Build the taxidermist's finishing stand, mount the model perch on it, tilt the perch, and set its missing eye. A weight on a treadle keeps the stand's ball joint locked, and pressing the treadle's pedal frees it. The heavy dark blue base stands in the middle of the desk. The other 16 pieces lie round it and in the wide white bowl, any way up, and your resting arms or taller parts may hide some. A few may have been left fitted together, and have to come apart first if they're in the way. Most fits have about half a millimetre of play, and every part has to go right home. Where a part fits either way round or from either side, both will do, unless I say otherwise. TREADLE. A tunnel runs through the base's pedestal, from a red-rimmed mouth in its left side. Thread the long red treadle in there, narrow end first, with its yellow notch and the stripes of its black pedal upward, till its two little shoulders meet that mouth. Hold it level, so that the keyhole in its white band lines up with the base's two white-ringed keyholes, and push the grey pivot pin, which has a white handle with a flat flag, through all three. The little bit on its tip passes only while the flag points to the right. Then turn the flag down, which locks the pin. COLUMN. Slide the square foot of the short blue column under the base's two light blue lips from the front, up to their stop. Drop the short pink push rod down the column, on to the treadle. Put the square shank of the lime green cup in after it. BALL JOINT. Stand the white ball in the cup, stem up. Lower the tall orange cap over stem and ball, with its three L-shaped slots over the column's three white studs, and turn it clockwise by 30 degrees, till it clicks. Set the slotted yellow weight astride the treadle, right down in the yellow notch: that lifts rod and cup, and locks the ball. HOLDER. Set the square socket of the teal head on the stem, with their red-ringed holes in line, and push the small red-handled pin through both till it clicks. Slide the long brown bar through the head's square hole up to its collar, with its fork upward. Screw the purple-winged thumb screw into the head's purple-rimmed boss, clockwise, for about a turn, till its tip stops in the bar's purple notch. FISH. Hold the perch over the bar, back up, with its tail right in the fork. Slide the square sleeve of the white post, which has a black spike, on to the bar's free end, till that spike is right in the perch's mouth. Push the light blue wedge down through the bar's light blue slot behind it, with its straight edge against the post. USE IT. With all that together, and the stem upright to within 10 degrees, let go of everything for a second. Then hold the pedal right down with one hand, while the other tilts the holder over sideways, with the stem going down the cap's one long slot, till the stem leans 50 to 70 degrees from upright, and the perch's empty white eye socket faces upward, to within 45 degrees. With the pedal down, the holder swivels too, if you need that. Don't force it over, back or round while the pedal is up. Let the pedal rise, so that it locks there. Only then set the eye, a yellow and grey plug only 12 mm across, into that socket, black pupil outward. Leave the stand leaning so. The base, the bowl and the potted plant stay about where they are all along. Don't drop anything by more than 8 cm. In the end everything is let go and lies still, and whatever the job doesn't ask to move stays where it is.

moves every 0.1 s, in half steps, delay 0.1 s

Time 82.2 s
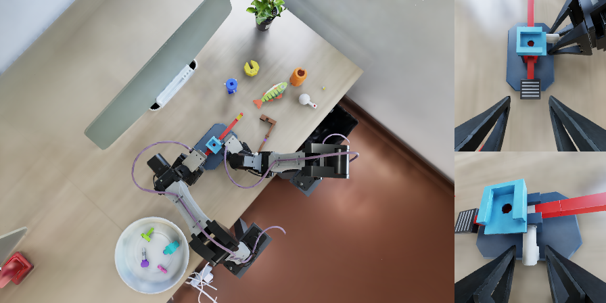C585 R495788278440572535565518574043 L465772264535586539575499434056

R496490498
R497494497
hold
hold
hold
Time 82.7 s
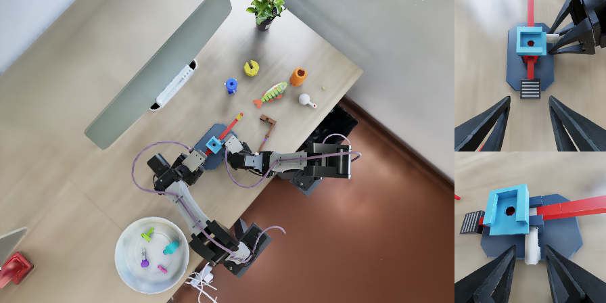C585 R495787278439571534564520575043 L465772264535586539575499434056

R497500494
R496500490
R495498489
R492498488
R489496485
R490496490
R492496494
R493498498
R494498500
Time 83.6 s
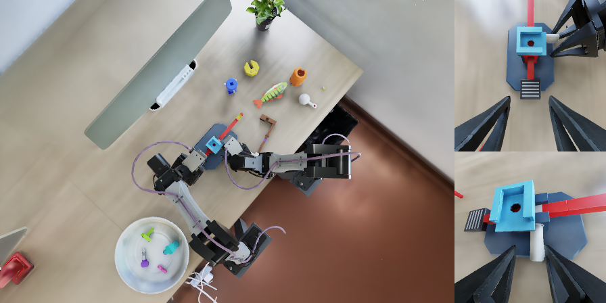C585 R494787276438572532563520575043 L465772264535586539575499434056

R494498500
R494498500
R494498500
hold
R501506501
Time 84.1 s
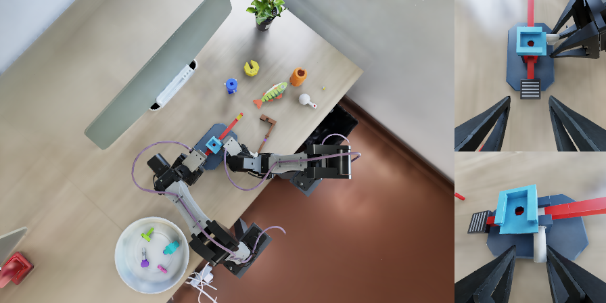C585 R493785275438571533563520575043 L465772264535586539575499434056

R503508500
R503508500
R501504499
hold
hold
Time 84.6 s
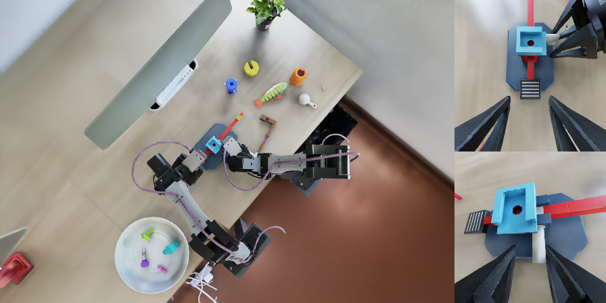C585 R493786276439572534564519574043 L465772264535586538575499434056

hold
R508482512 L503500486507496493500
R518462525 L507500475517492486500
R520434533501504501500 L515500461525488480500
R520412536501506501500 L521490455533484477500
R516426526 L519472474536488483500
R517440539502512493520 L519464482542490486500
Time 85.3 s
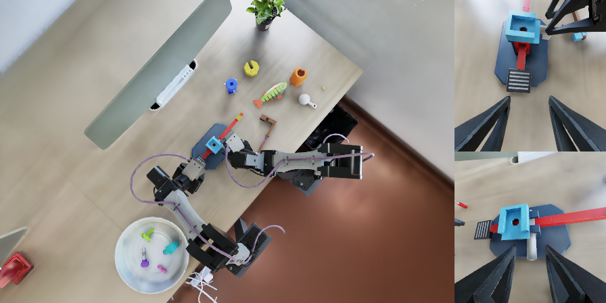C585 R495777279439570536566520572043 L466777256540580545580493441056

R522454556503520486520 L518466484543490487500
R522456564503526486511 L521472478540490484500
R521458579506530489514 L521472475542490486505
R523468586506534489513 L519470477543490487500
R524478587506532489507 L522470477543490490500
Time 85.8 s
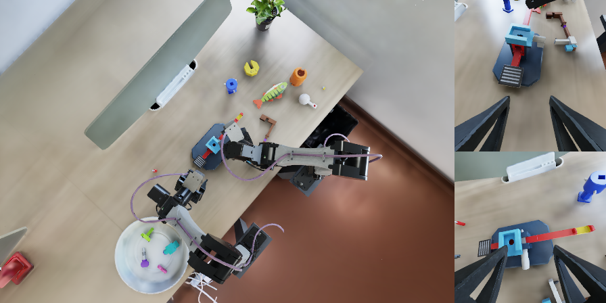C585 R495766290447572545575516564072 L469776249542566562585495448059

R521490590506532489500 L521468478543488490500
R522500591505532487500 L521468478544488492500
R522502594505532490500 L521468475544488492500
R524502596506534492500 L516468485535494497500
R525500597506534492500 L511468498528498501500
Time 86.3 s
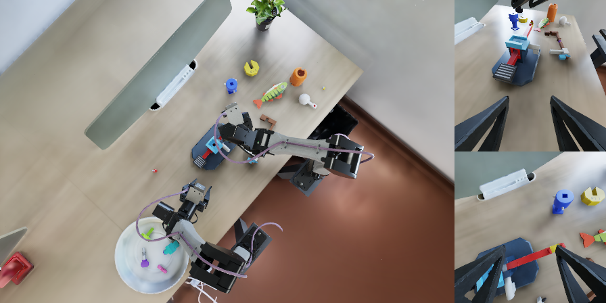C585 R497764307462573557588509547075 L472776243540550576590495456060

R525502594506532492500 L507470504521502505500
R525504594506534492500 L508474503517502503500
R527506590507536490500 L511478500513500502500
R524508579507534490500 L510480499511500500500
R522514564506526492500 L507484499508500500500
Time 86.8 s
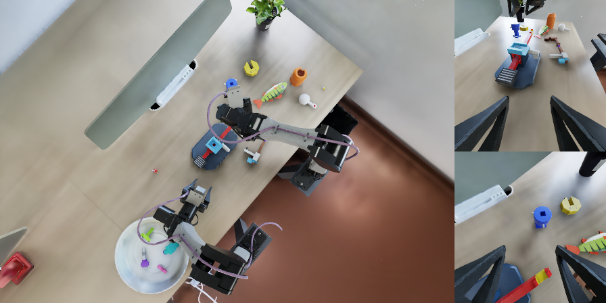C585 R499766324478572566596503528075 L473774243540545580590500456060

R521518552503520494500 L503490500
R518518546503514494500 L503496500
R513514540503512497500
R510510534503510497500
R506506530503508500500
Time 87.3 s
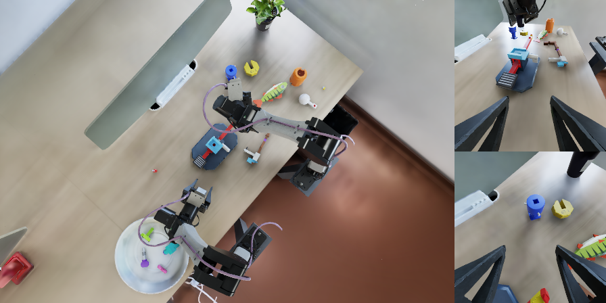C585 R501770333488572569598498519075 L473772243540542582590501456060

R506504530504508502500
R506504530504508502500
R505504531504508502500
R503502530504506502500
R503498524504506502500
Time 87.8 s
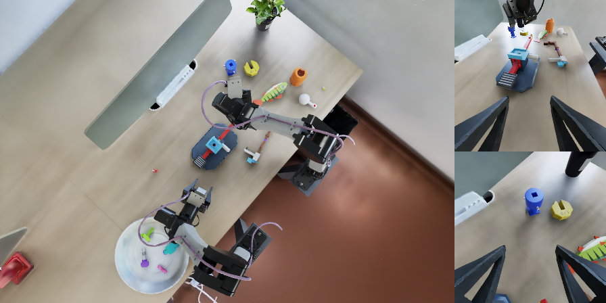C585 R501772335490572569599498516075 L473772243540542582590501456060

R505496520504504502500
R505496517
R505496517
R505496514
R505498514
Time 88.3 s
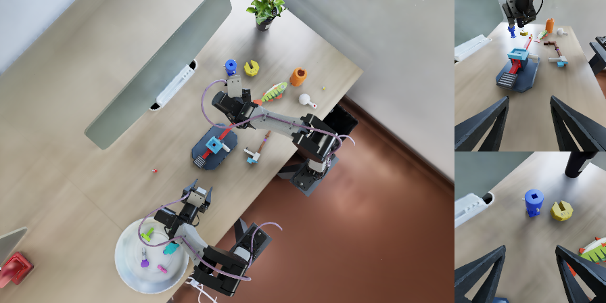C585 R501772336490571569599498516075 L473772243540542582590501456060

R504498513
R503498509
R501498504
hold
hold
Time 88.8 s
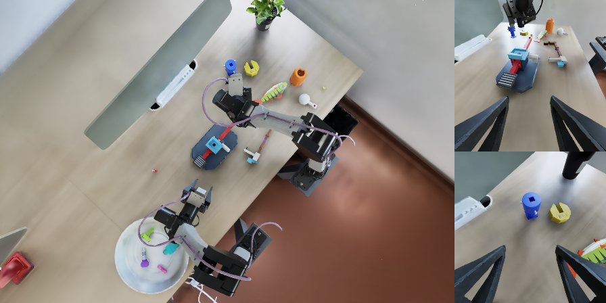C585 R502772338491570571599498514075 L473772243540542582590501456060

hold
R498494518500498500500
R497490538499494501500
R498486562499490501500
R495488565496486501500
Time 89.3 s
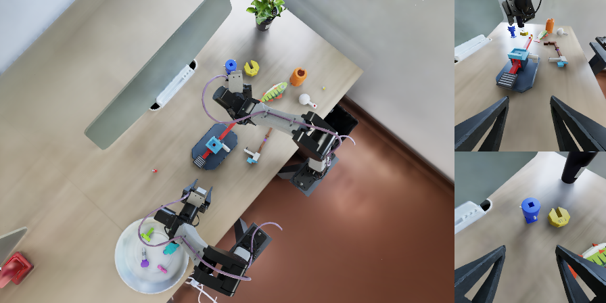C585 R502770342491569571599498514075 L473772243540542582590501456060

R491492555494482500500
R485498528494482500500
R482508516494484500500
R480518513494486503500
R481520518494488503500
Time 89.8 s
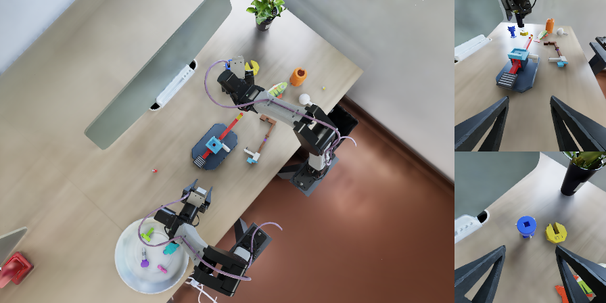C585 R503768353489570571598497519075 L473772243540542582590501456060

R485518519496490504500
R485512516496492504500
R483508514497492506500
R483508511497492506500
R484508512497492506500
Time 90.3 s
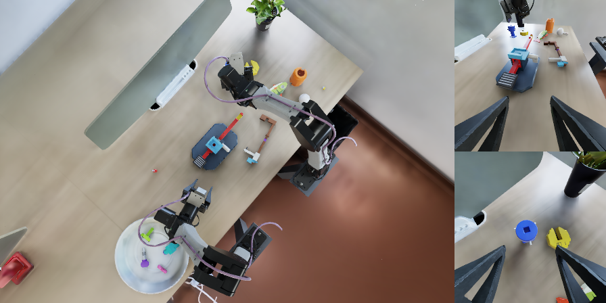C585 R503770358488570571598496520075 L473772243540542581590501456060

R485510511497492506500
R486508505497492506500
R486506500497492506500
R486504497496494504500
R487504495496494504500
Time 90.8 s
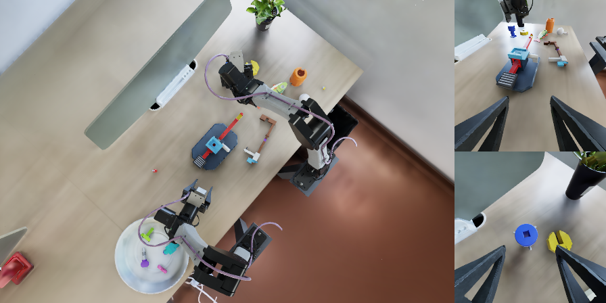C585 R502771360487570571598496521075 L473772243540543581590501456060

R487506495496494504500
R489508494496494504500
R492508494496496504500
R493506496
R497504497
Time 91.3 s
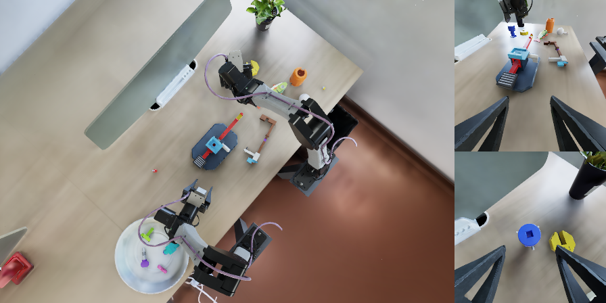C585 R501771359485570569597498523075 L473772243540543581590501456060

hold
hold
hold
hold
R500516511
R498526521
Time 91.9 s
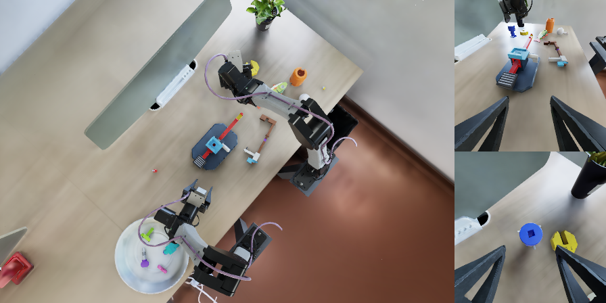C585 R501771359484571569597499524075 L473772243540543581590501456060

R495532527
R495520524
R491506522
R487496521
R487498521
